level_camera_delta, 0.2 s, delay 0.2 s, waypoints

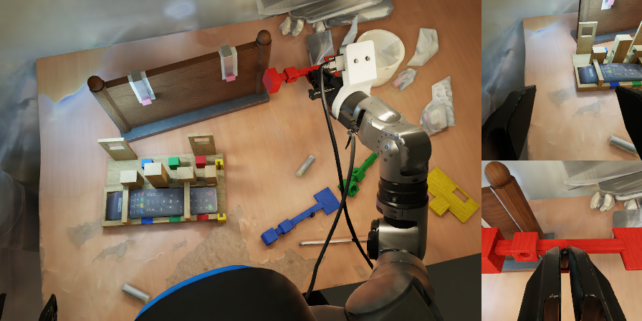R 128 532 352, -42 42 80, 91 22 36, 6. L -284 513 -13, 2 34 94, 100 -1 -2, 63. Camera 687, 0 94 34, 100 0 0

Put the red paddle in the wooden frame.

R490460480515509501494 L500500500500499500501
